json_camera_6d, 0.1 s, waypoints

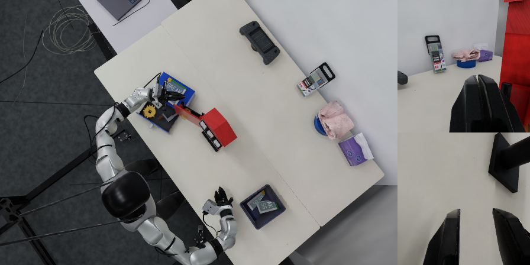R 83 244 1391, -23 -69 69, 45 -70 -55, 24. L -67 -142 1328, 98 9 -19, -12 98 -17, 0. Camera 1504, 0 -15 -99
{"right": {"position": [0.083, 0.244, 1.391], "rotation": [-0.863, -0.181, -0.472, 0.450, -0.700, -0.555], "gripper": 0.024}, "left": {"position": [-0.067, -0.142, 1.328], "rotation": [-0.172, -0.188, -0.967, -0.125, 0.978, -0.168], "gripper": 0.000}}

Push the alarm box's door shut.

{"right": {"position": [0.082, 0.244, 1.390], "rotation": [-0.863, -0.181, -0.472, 0.451, -0.699, -0.556], "gripper": 0.024}, "left": {"position": [-0.082, -0.125, 1.322], "rotation": [-0.180, -0.189, -0.965, -0.124, 0.978, -0.168], "gripper": 0.000}}
